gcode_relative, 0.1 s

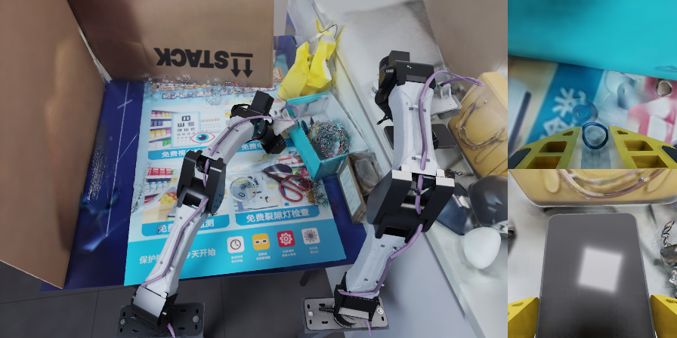R 353 -423 272, 1 -71 -70, -100 -4 3, 76. L 522 -111 31, 21 -57 -79, -90 -42 6, 17. Camera -114 12 837, 56 -3 -83, -4 -100 1

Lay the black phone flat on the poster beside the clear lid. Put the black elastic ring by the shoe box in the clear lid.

T1 G91 G1 X0.0 Y0.0 Z0.0 A0.0 B0.0 C0.0 S34.2
T2 G91 G1 X0.5 Y0.1 Z1.3 A0.0 B-0.4 C0.0 S0.0
